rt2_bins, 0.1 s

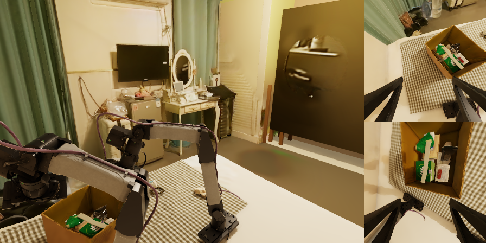R 246 91 271, 11 44 -89, 32 -87 -39, 89. L 230 340 361, 65 -6 -76, -25 -96 -13, 89. Camera -439 409 772, 68 -66 -32, -69 -72 0

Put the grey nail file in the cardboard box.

0 128 128 128 128 128 128 1 128 128 128 128 128 128 0
